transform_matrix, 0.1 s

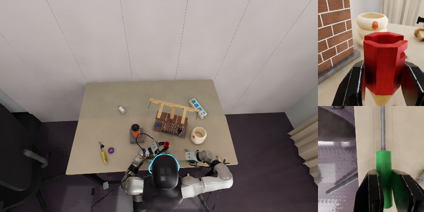R 203 -196 49, 2 40 -92, 100 3 4, 16. L 277 -28 111, 40 -91 -6, -91 -40 3, 34. Camera -128 33 1189, 56 0 -83, 4 -100 3
right matrix: -0.045 0.999 0.021 0.203 0.916 0.033 0.401 -0.196 0.399 0.037 -0.916 0.049; gripper: 0.016
left matrix: 0.057 -0.914 0.401 0.277 -0.044 -0.403 -0.914 -0.028 0.997 0.035 -0.063 0.111; gripper: 0.034

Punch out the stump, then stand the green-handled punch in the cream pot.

right matrix: -0.158 0.986 0.057 0.211 0.925 0.127 0.357 -0.174 0.345 0.109 -0.932 0.070; gripper: 0.000
left matrix: 0.098 -0.923 0.373 0.270 -0.067 -0.380 -0.922 0.008 0.993 0.065 -0.099 0.106; gripper: 0.000
